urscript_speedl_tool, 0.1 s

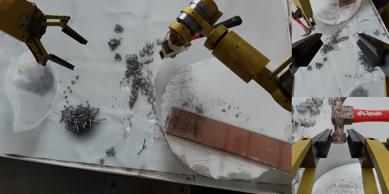R 58 795 501, 1 91 43, 95 -14 29, 28. L -218 531 340, 54 84 -6, -44 22 -87, 65. Camera 896, -5 93 37, 100 6 0

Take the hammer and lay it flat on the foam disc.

speedl(in_tool([-0.031, -0.019, -0.042, 0.14, -0.11, -0.61]), a=5) # right
rq_move(255) # right
speedl(in_tool([0.000, 0.000, 0.000, 0.00, 0.00, 0.00]), a=5) # left
rq_move(69) # left
